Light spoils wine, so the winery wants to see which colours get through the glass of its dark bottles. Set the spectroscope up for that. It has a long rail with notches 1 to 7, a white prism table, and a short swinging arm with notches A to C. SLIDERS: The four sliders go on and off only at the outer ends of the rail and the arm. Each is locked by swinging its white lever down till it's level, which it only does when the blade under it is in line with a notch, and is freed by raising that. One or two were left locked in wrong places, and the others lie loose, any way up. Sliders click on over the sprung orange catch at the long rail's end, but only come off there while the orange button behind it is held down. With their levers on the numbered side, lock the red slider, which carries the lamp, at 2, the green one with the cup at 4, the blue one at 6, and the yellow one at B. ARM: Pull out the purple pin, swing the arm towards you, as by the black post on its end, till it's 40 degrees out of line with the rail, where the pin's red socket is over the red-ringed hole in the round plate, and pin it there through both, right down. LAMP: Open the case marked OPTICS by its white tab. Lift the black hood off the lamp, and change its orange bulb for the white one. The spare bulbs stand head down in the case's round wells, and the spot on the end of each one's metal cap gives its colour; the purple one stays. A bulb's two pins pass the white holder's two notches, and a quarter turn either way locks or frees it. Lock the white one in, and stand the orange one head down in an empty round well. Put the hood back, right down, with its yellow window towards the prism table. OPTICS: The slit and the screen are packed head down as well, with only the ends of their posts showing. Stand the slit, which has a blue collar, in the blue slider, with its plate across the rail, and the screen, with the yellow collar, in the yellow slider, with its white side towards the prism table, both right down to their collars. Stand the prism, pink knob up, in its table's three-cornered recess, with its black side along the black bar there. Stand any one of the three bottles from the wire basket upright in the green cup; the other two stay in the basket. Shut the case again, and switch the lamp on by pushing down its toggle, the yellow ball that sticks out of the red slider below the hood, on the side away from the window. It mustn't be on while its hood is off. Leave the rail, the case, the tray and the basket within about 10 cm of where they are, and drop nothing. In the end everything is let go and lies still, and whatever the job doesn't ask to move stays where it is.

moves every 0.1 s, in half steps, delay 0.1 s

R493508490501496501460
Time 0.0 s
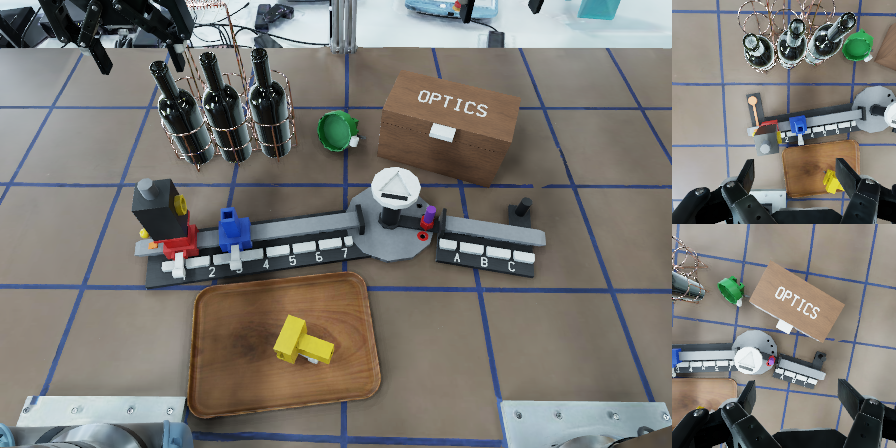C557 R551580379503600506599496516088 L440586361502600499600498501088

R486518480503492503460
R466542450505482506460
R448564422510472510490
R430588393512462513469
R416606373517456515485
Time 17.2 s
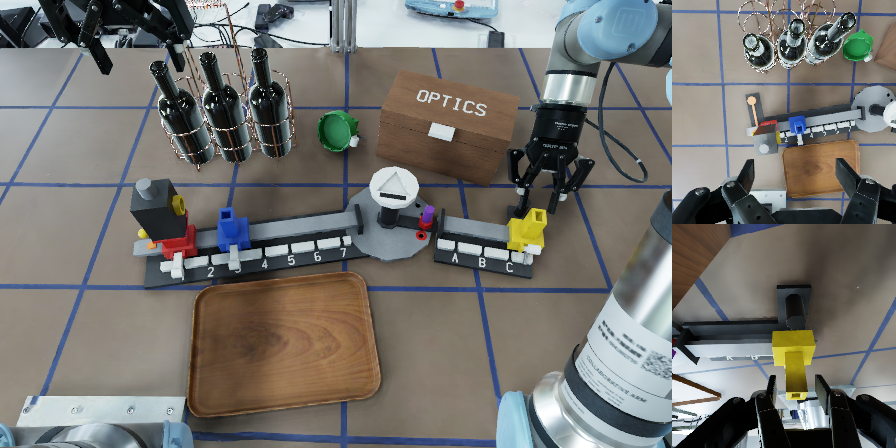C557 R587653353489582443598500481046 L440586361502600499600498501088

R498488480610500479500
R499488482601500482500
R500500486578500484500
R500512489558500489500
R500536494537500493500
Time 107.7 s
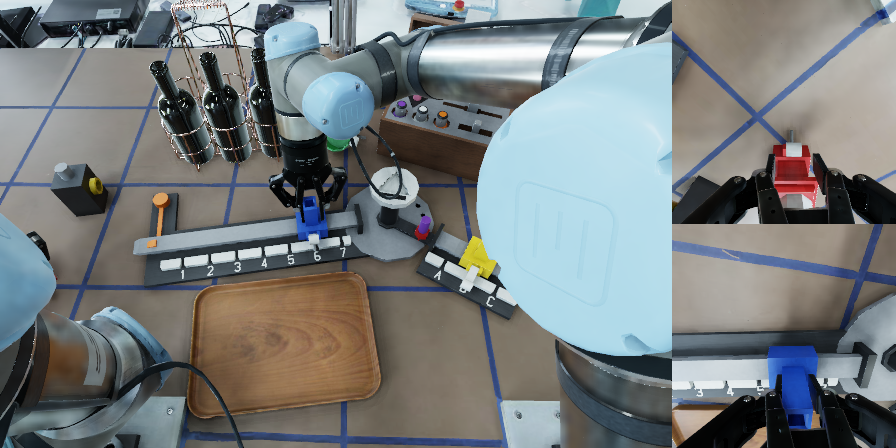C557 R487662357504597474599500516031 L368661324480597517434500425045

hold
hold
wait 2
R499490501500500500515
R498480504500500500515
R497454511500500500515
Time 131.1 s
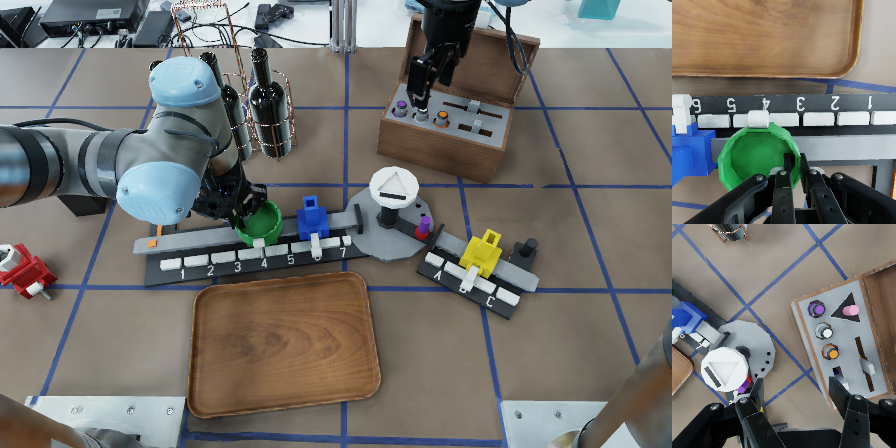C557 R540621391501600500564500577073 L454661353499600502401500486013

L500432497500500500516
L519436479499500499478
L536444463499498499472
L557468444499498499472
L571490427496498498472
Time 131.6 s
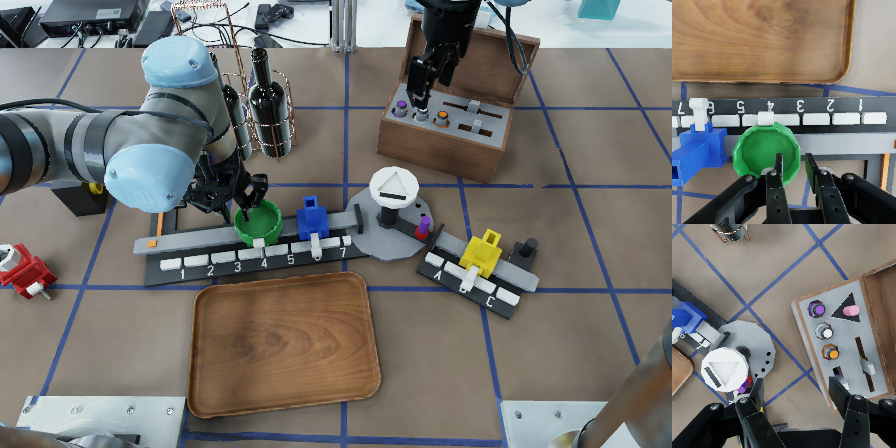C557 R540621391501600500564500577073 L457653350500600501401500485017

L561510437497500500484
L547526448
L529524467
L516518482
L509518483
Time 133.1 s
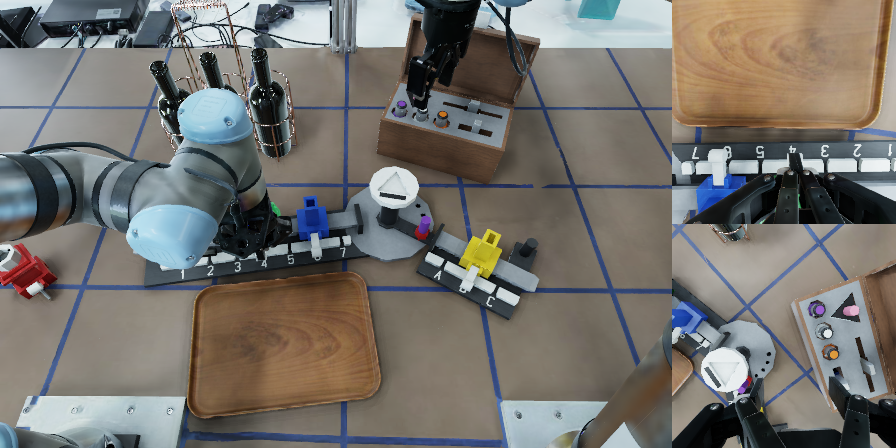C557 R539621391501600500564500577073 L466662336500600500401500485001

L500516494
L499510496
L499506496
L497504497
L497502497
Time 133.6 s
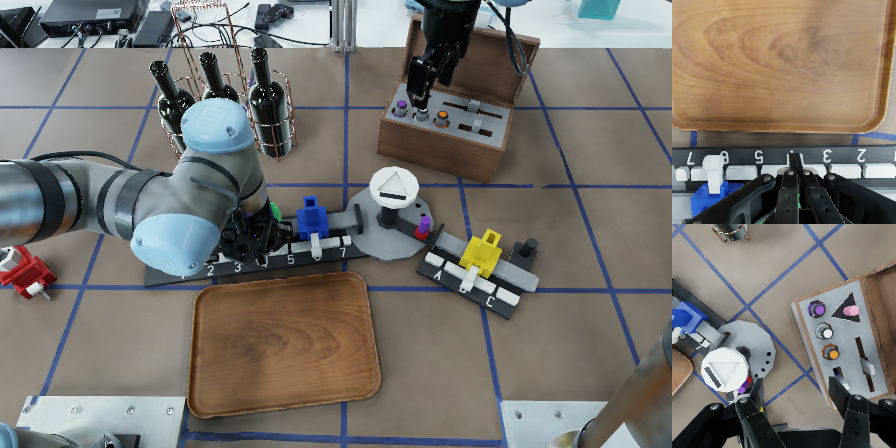C557 R539621391501600500564500577073 L466664336500600500401500485001

hold
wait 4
L500486500
L501470501
L500434500500500500540
L498398504501500499540
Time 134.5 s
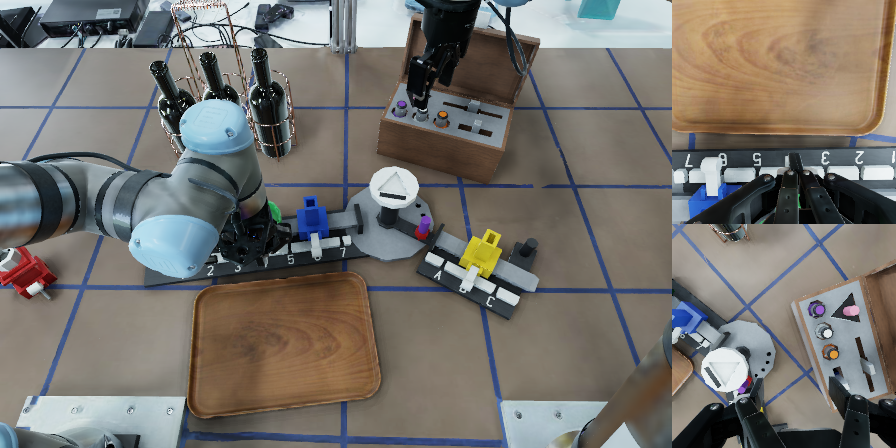C557 R540621391501600500564500577073 L465663335500600500401500485001

L484362504499496499540
L472336505497494497540
L435346504493488496540
L402362504490482493540
L361404504486476491534
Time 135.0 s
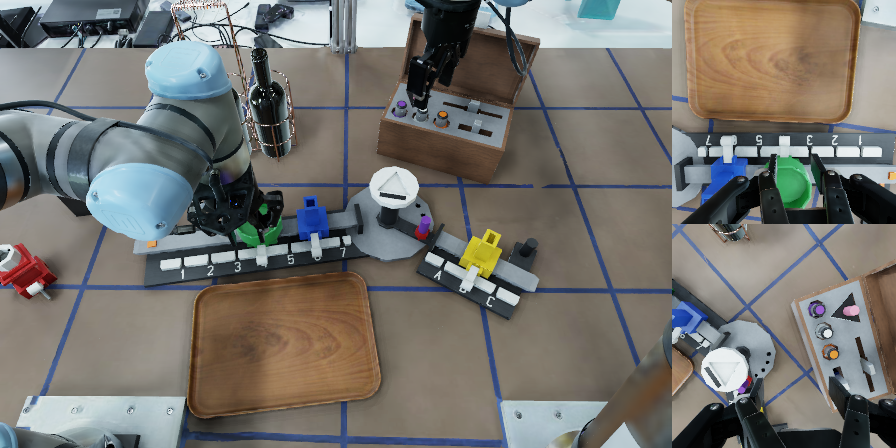C557 R540621391501600500564500577073 L462644336500600498402500483041

L330438504483470488534
L309466504481468488526
L298482504479464487512
L290490505479464487500
L288494505479462487500
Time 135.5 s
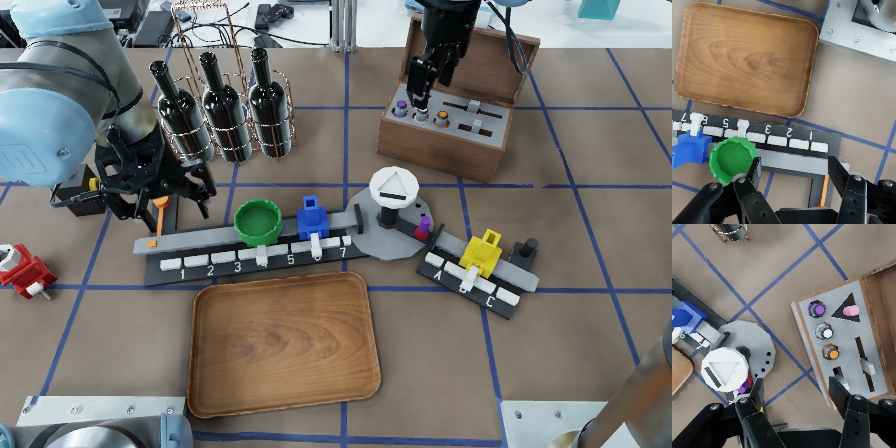C557 R540621391501600500564500577073 L436635336507599490405503468075

L286494507479462487500
L285496505479462487500
L283498506479462487500
L282498505478464488500
L281498506476464487500
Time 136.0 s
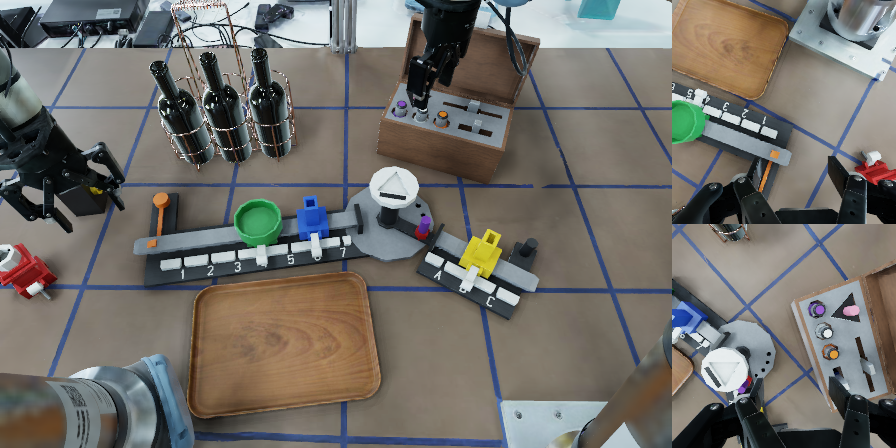C557 R540621391501600500564500577073 L404635338516597481414504449075

L281498506476464487500
L281506506478462485500
L283512506479462487500
L306554507481466488500
L329594505483470491500
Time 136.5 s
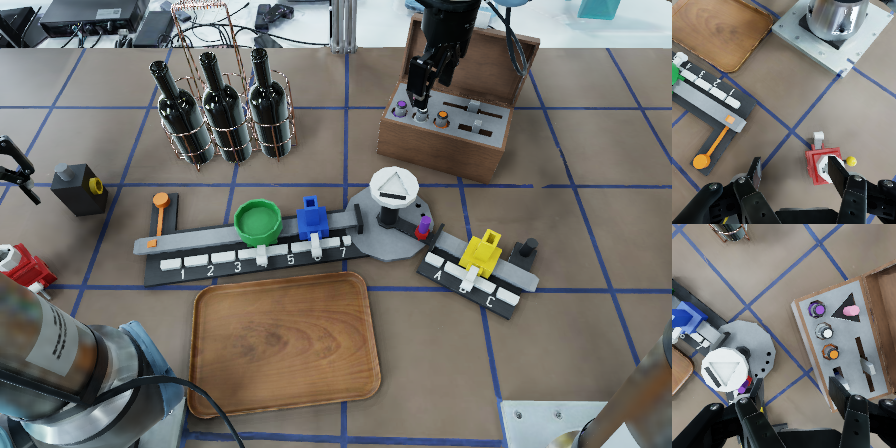C557 R540621391501600500564500577073 L372635339527593474425503433075

L371630503487478493500
L407654503490484495500
L439638502494490497500
L463616502496494498500
L482580501
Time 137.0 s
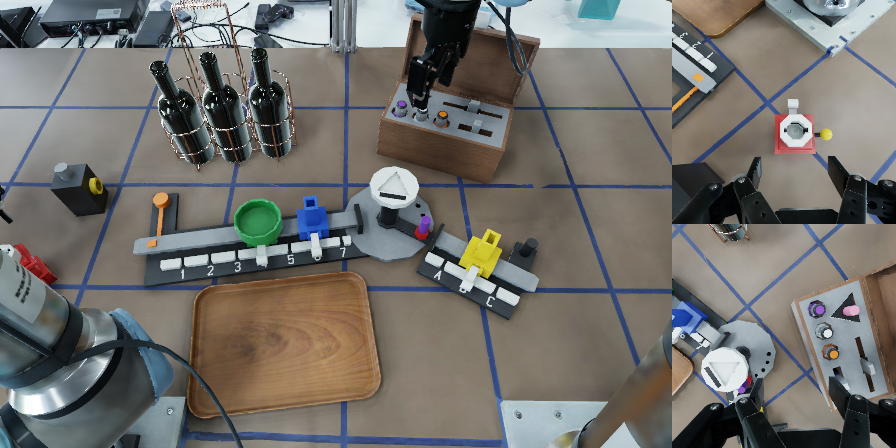C557 R540621391501600500564500577073 L352654339533590471433501425075

L490548501
L496526501
L499514501
L499508501
L500504500
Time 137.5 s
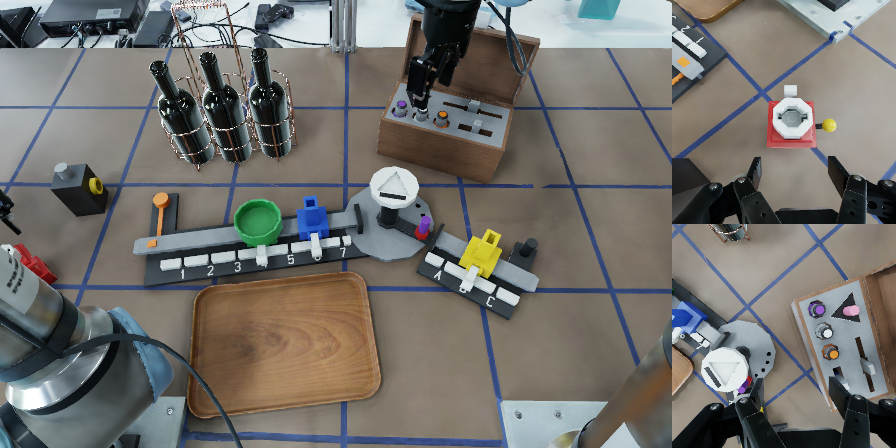C557 R540621391501600500564500577073 L351660339534589471434500425075

hold
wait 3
L507514496
L514526492499504499500
L524550485
L530568480499506499500
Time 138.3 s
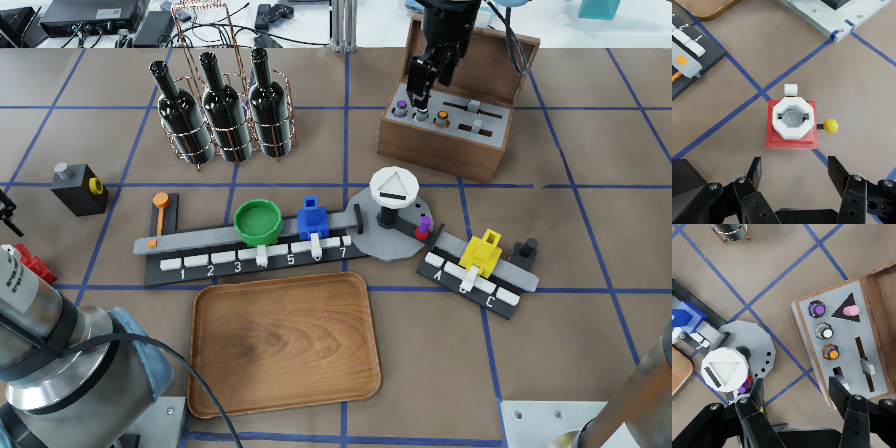C557 R540621391501600500564500577073 L352663338534589470434500425075

L530566480
L526558481
L517540486
L512524492
L506512495500502500460
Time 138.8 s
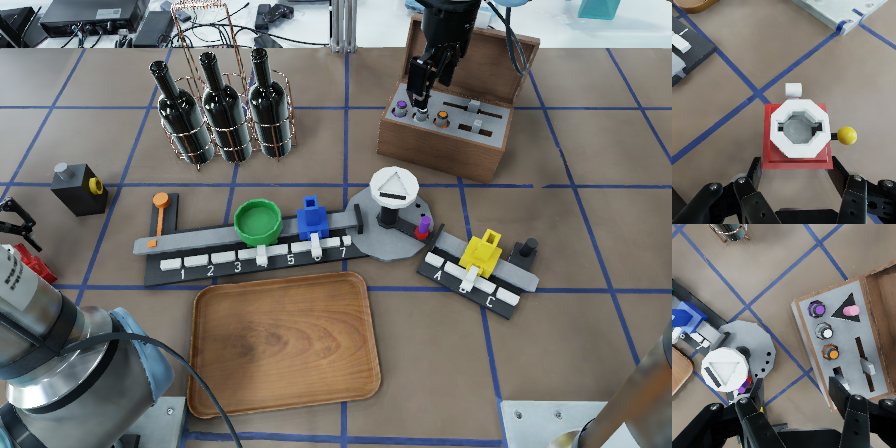C557 R540621391501600500564500577073 L355671336534589469433500426075

L503506497500502500460
L501502499500502500460
hold
L499498501500500500460
L499498501500500500460
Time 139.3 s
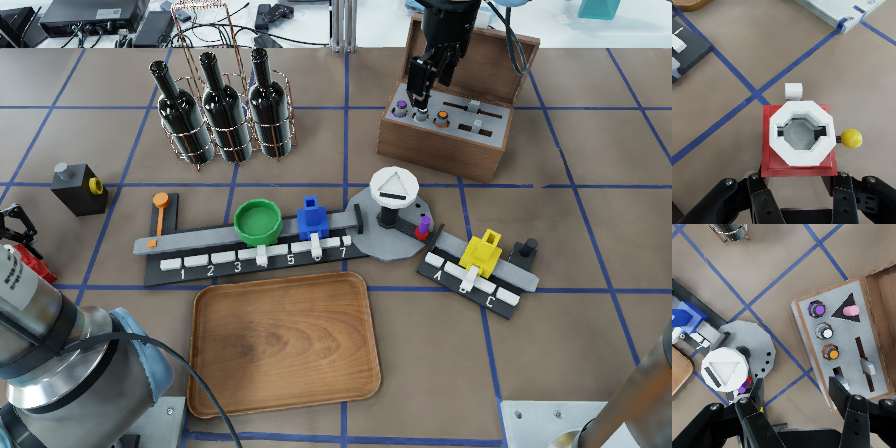C557 R540621391501600500564500577073 L356672335534589469432500427057

L499498501500500500460
L499498501500500500460
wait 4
L500492500
L500484500
L500466500
L500450500
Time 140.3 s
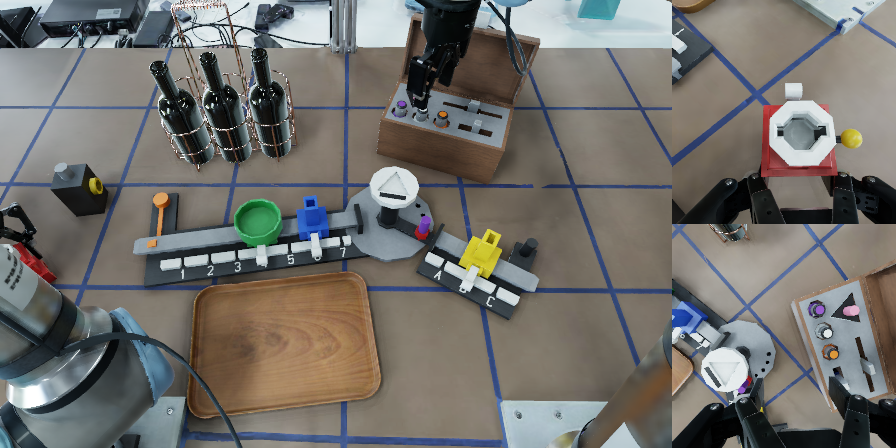C557 R540621391501600500564500577073 L356671335534589469432500427057

L501430501
L504414502
L524424508500512500490
L545438515500522500490
L578470528500540500490
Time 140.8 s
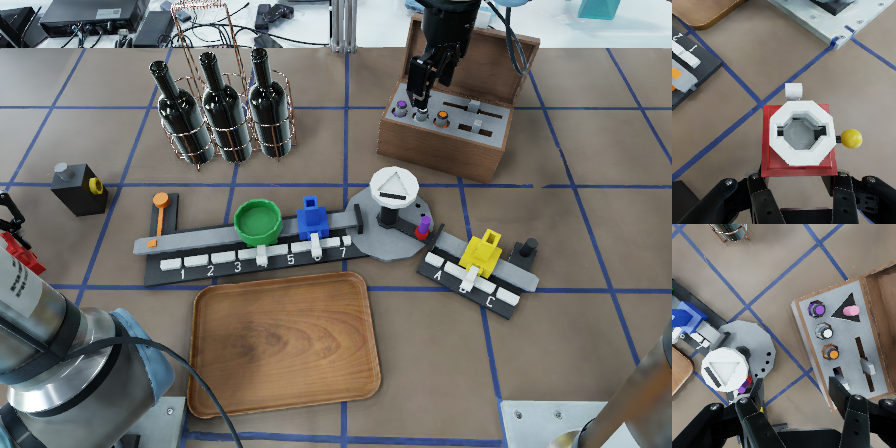C557 R540621391501600500564500577073 L357661336533589468430500428057

L608496538501556501490
L639518548501570501490
L660534553500582500490
L663540553500582500490
L658544551500582500490
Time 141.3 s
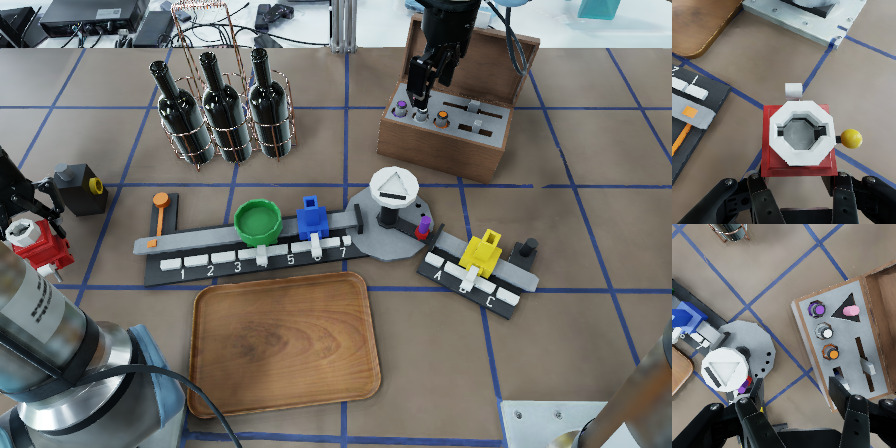C557 R540621391501600500564500577073 L376661343521589459411500455057

L630538542500566500490
L604530531500552500490
L567520519500534500490
L541512511500520500490
L521508505500510500490
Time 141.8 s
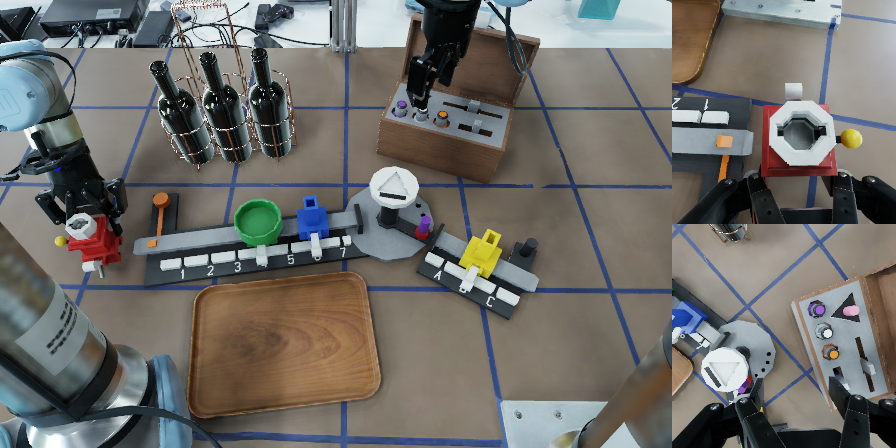C557 R540621391501600500564500577073 L392666348508589455402500482057

L510504502
L506502500
L503502500
hold
hold
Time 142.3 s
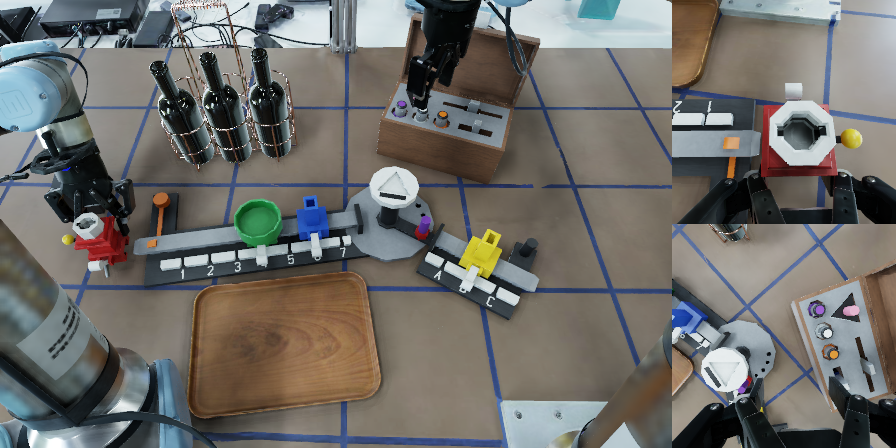C557 R540621391501600500564500577073 L393666349507589455401500484057

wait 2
L506500497
L511500497500502500490
L518498499
L524498502
L530498505
L532496505
L537496507
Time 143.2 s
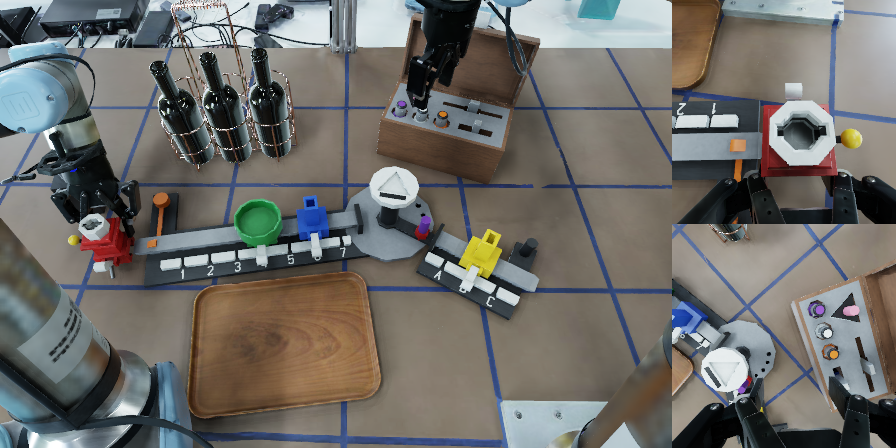C557 R540621391501600500564500577073 L397667349507589455401500486057

L539496507
L542496507
L544496508
L545496510
L545496510
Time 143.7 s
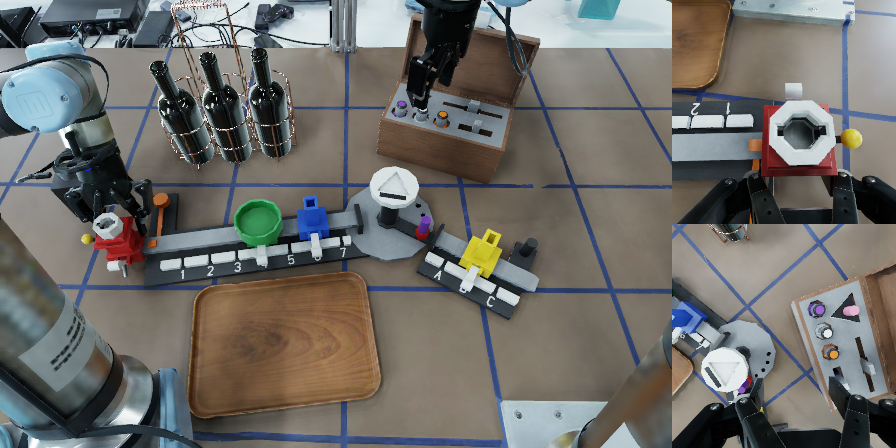C557 R540621391501600500564500577073 L402667349507589455401500486057

L545498510
L545498510
L545498510
L542498510
L532498508
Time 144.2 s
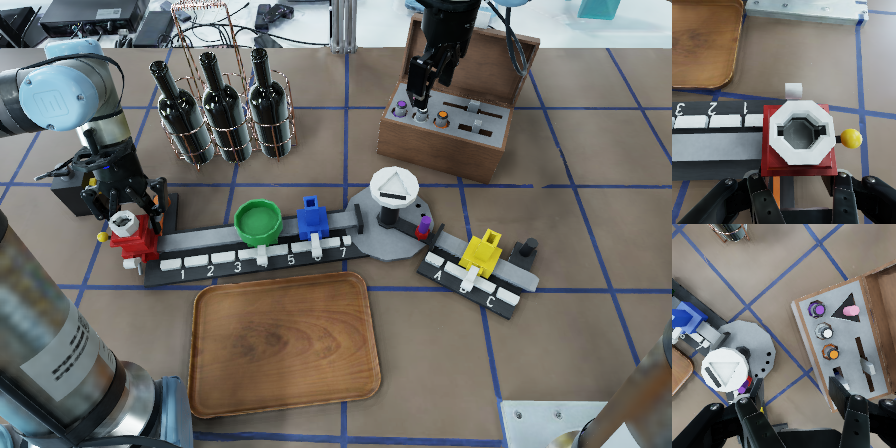C557 R540621391501600500564500577073 L409667350506589455401500486057

L522498506
L513498505
L507496504
L503496503
hold
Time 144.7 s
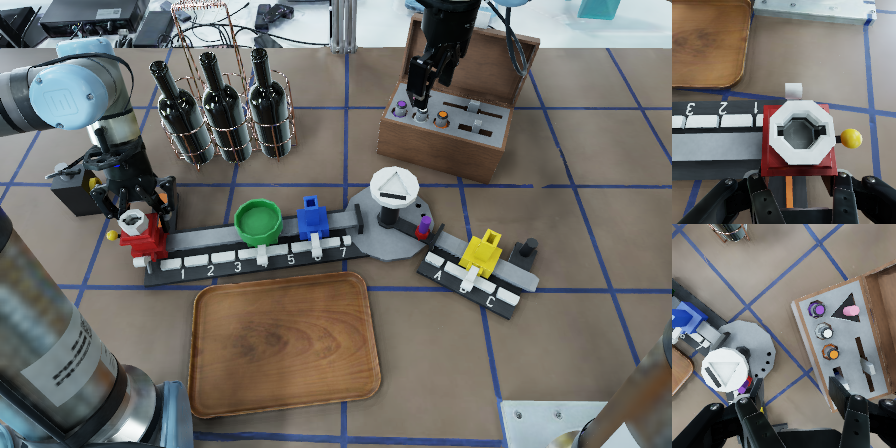C557 R540621391501600500564500577073 L412666351507589455401500486057

hold
hold
hold
L497500500501500499514
L497500500501500499507
L506500500500500500507
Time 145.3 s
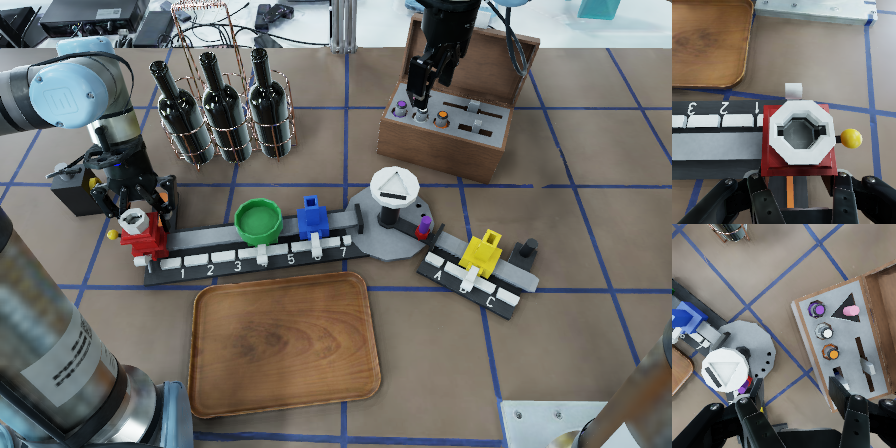C557 R540621391501600500564500577073 L412666351507589455401500485057

L514500500500500500507
L534502504500500500507
L552502506
L572502509
L585502511
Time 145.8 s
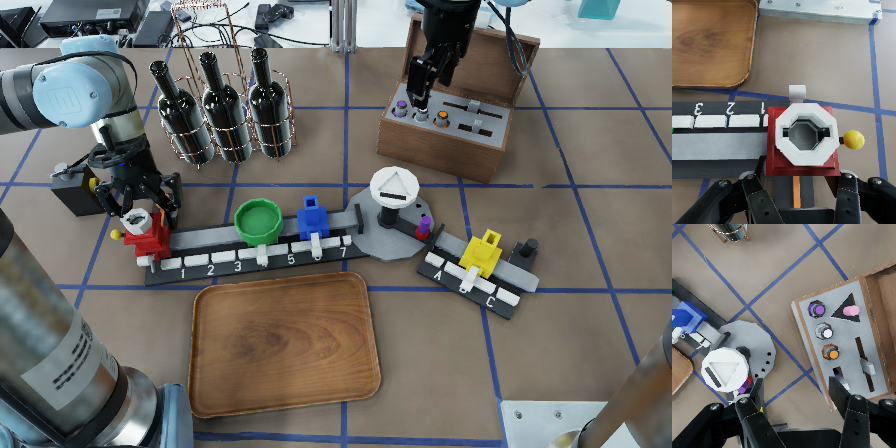C557 R540621391501600500564500577073 L416666352507589456401501485064

L603504513
L616504515
L607504514
L592504513
L572502509
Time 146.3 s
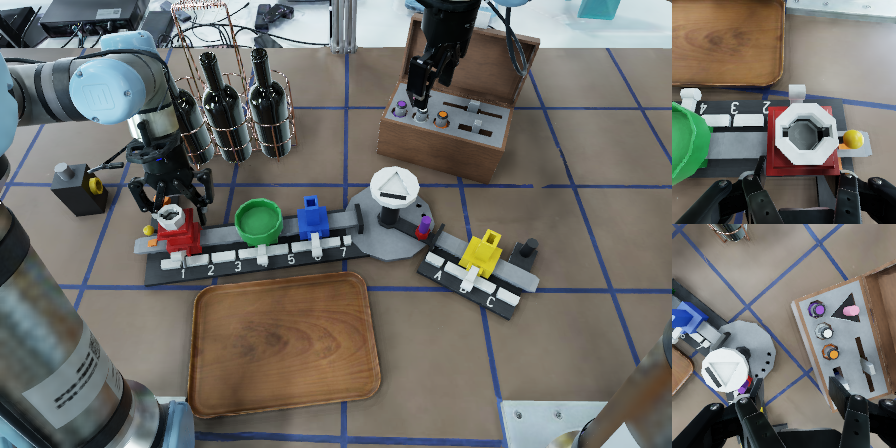C557 R540621391501600500564500577073 L431666354507589456401501485064

L556502504
L538504503
L525504501
L514504500
L507504499
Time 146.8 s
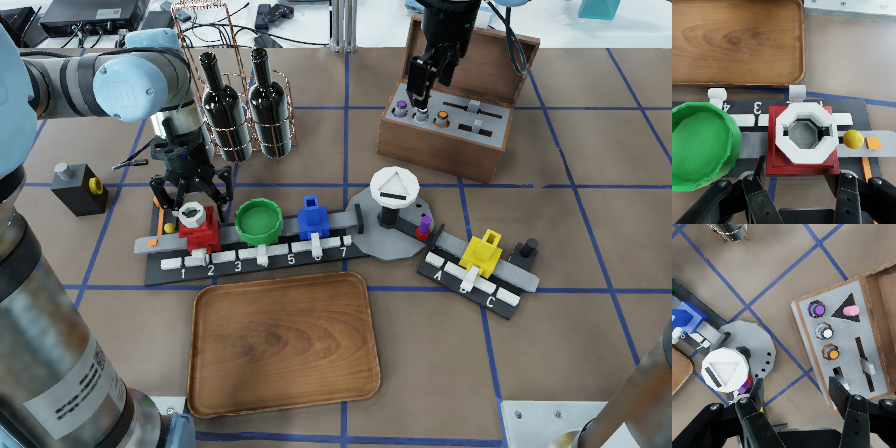C557 R540621391501600500564500577073 L438666355507589456401501485064

L504504499
L503504497
hold
hold
hold
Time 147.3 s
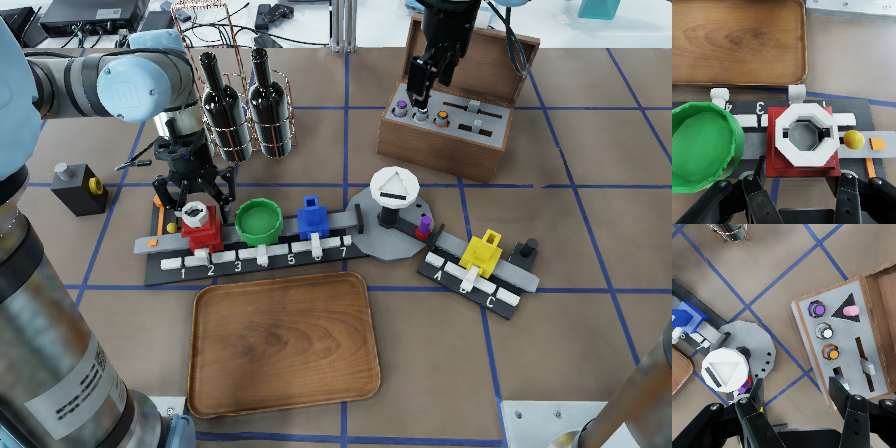C557 R540621391501600500564500577073 L438666355507589455401500485064

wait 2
L497490506500500500511
L497480511500500500511
L495458521500500500511
L493436534500500500511
L490412548507502499460
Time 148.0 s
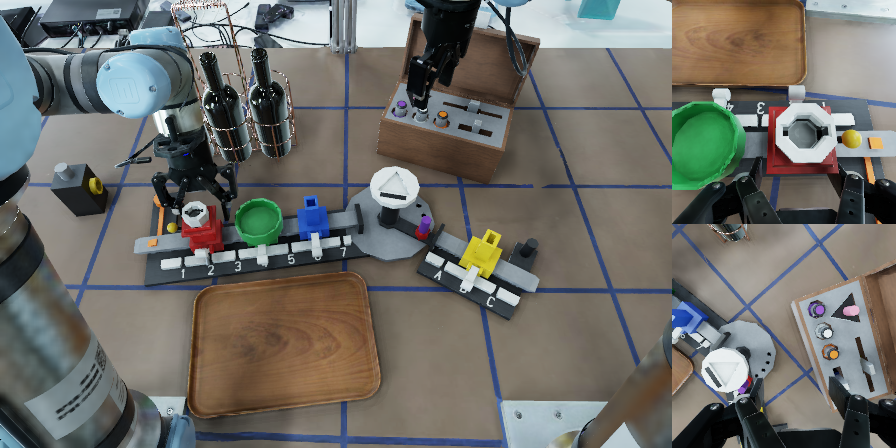C557 R540621391501600500564500577073 L438664356507589455401500485075

L490396559513502496460
L487402565529502492460
L488412566544502489460
L487424565556502486460
L487434565564502483460
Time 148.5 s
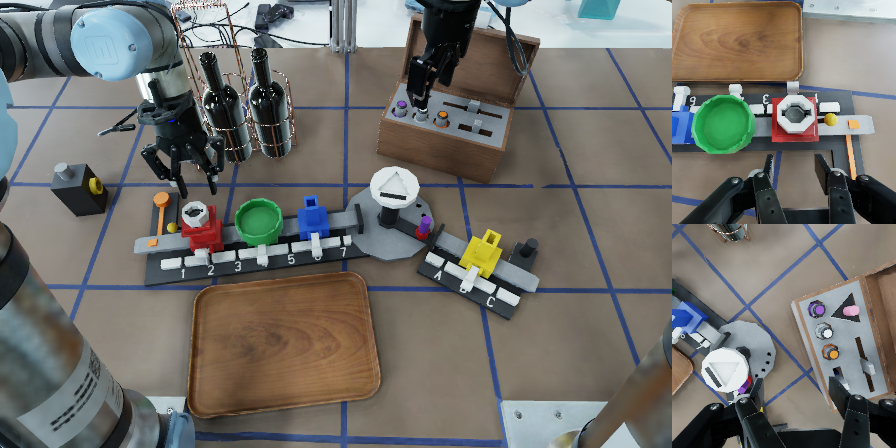C557 R540621391501600500564500577073 L436650365510594466401505486035

L487440559564502483466
L487444553563502485466
L494446520550502492474
L498448486537500498488
L506452448524500505500
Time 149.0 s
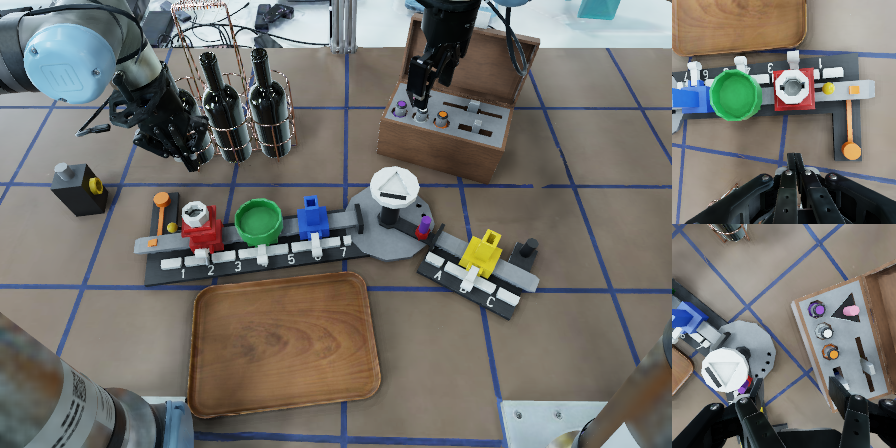C557 R540621391501600500564500577073 L435642372517598495402516490001

L509454420512498510500
L513456403507496513500
L514458393502496514500
L515460387501496516500
L516460386498496516500
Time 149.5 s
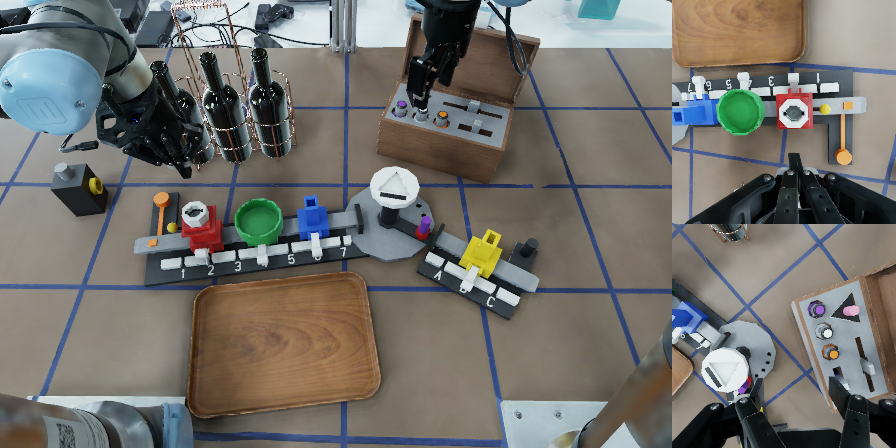C557 R540621391501600500564500577073 L437636359511599501401511489001

L516460383498494516500
L516460383498494516500
L516476394498494516500
L513494406500496514500
L509530431498498510500
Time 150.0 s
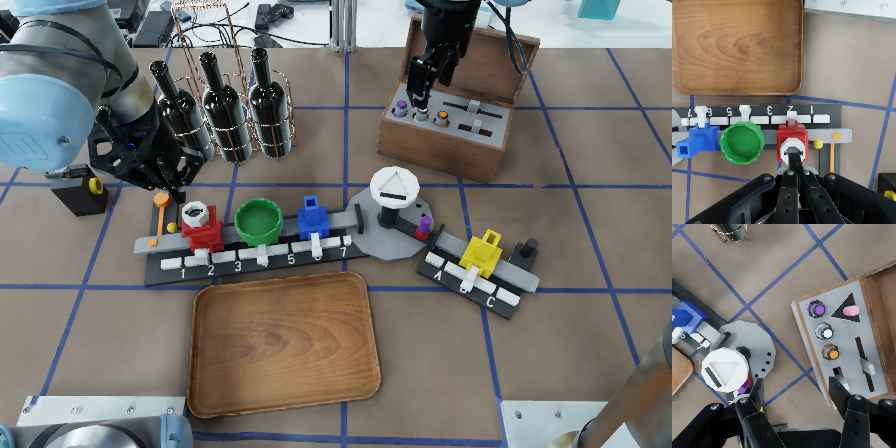C557 R540621391501600500564500577073 L439631342503600500401503486001

L506562456500498506500
L504588475
L502604487
L502616493
L500620497
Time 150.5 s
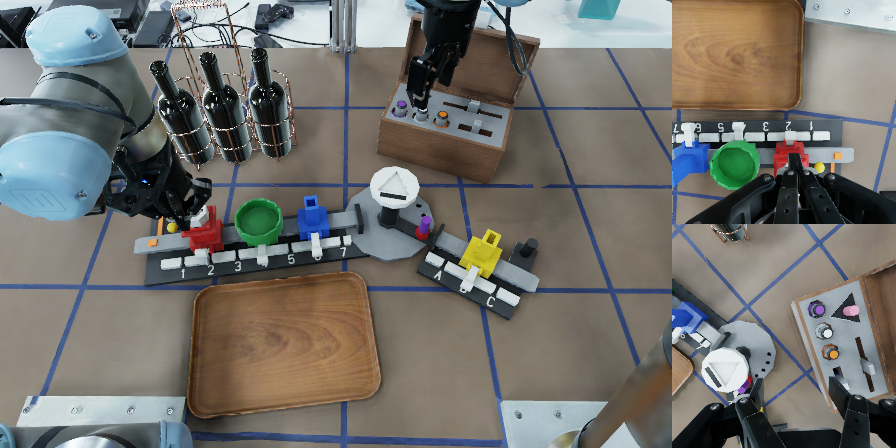C557 R540621391501600500564500577073 L440640337501600500401501486001

L500606497
L500592497
L500564497
L500540497
L502526493
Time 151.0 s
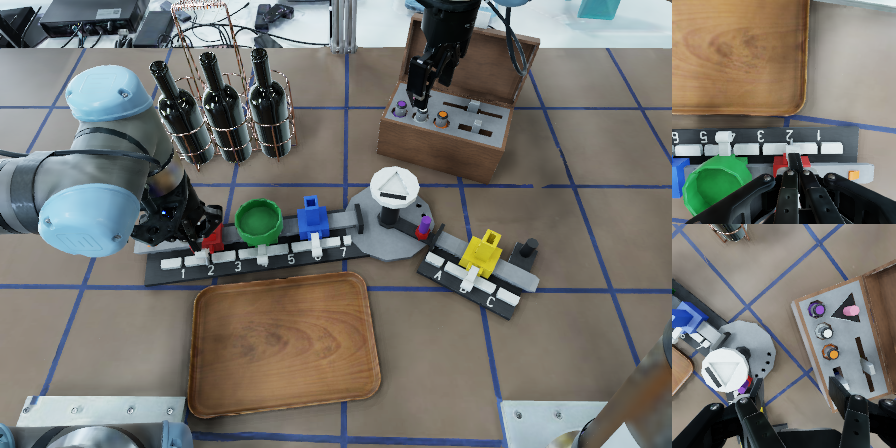C557 R540621391501600500564500577073 L440655337501600500401500486001

L502518487
L502518482
L503518477
L502522476
L503526477
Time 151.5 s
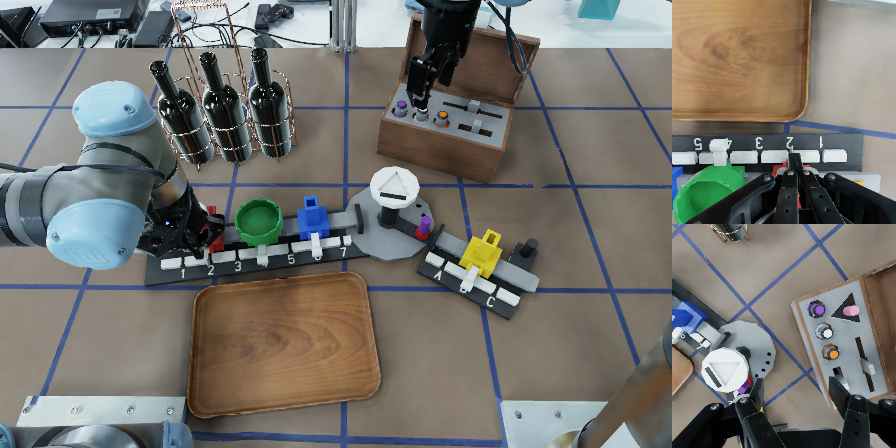C557 R540621391501600500564500577073 L440658335500600499401500486001

L503532480
L503534483
L502532487
L500528492
L502518496
